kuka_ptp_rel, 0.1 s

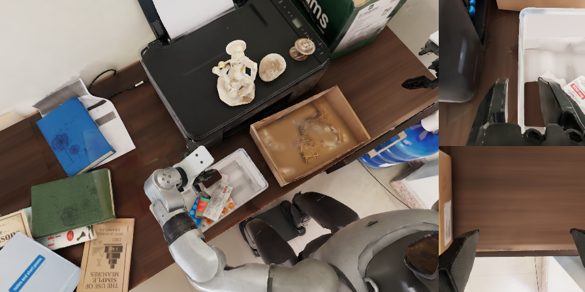R joints -83 -94 74 23 68 66 34, 280 -374 173, 37 -4 -93, 11 -99 8, 81. L joints -57 65 -55 44 -40 -12 -79, 311 194 90, 9 -70 -71, -99 -14 0, 25. Camera 165 225 763, 26 -11 -96, -42 -91 -1

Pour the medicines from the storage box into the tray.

R: GRIP(81.4)
L: PTP_REL {A1 0.10, A2 -0.98, A3 -0.09, A4 1.59, A5 0.29, A6 -1.01, A7 -0.09}
L: GRIP(24.3)
